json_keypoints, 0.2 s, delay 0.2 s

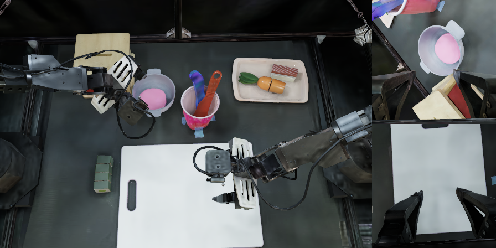R -73 -77 110, 0 57 -82, 100 0 0, 58. L 190 114 126, 39 -43 -81, -50 64 -58, 58. Camera -279 8 909, 41 -2 -91, -3 -100 1
{"right": {"points": [-72.9, -145.0, 208.7, -112.7, -76.6, 110.4, -34.2, -76.5, 110.0]}, "left": {"points": [143.5, 165.5, 223.9, 170.4, 138.5, 103.6, 209.7, 88.6, 148.8]}}

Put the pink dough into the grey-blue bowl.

{"right": {"points": [-72.8, -144.9, 208.8, -112.9, -76.6, 110.3, -33.9, -76.4, 110.0]}, "left": {"points": [141.7, 165.5, 243.2, 168.5, 136.7, 122.6, 209.5, 85.2, 172.1]}}
